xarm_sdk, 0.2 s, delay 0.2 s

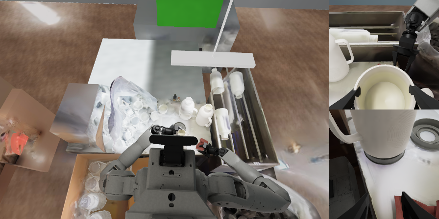R 339 -260 117, 29 77 -57, 94 -35 0, 41. L 399 -95 310, 1 -94 -35, -100 -2 0, 55. Camera -47 21 1521, 47 2 -88, 3 -100 0
right.set_servo_cartesian([339.4, -260.0, 116.9, -180.0, -55.0, 69.5])
right.set_gripper_position(387)
left.set_servo_cartesian([398.9, -94.6, 310.2, 179.3, -69.4, -88.4])
left.set_gripper_position(520)

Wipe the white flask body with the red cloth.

right.set_servo_cartesian([339.4, -260.0, 116.9, -180.1, -55.0, 69.7])
right.set_gripper_position(401)
left.set_servo_cartesian([403.1, -89.8, 290.7, 179.6, -69.4, -88.6])
left.set_gripper_position(138)
